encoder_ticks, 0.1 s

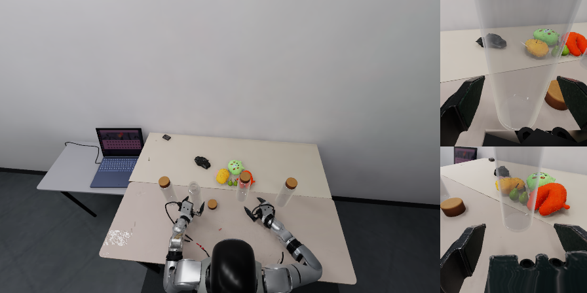R joints -19 -64 42 -8 55 -4 4, 339 -104 66, 74 61 -27, 63 -78 -1, 81. L joints 1 23 7 -19 -21 23 -18, 332 179 77, 94 -30 -18, -30 -95 0, 79. Camera -86 37 1017, 64 3 -77, 6 -100 0
1832,1323,2522,1956,2669,1999,2092,81,2057,2315,2129,1831,1808,2315,1840,79

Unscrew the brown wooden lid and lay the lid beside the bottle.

1767,1379,2539,1984,2668,2062,2059,82,2096,2389,2207,1774,1727,2340,1751,82
